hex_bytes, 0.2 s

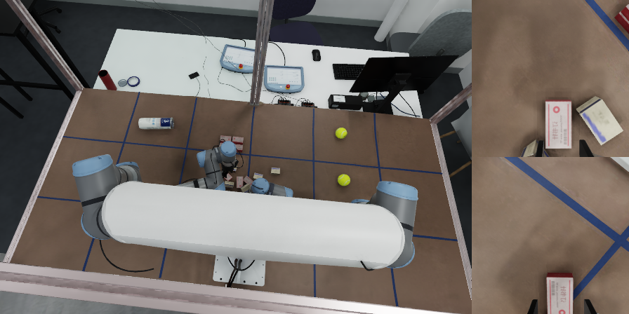R 107 1516 467, -9 99 12, -85 -1 -52, 56. L -27 1514 608, -2 100 -3, 72 3 69, 44. Camera 1573, 1 90 43, 100 -1 0

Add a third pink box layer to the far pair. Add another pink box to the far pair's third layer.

8038018818008008005B37FD7FF8858008008007DB
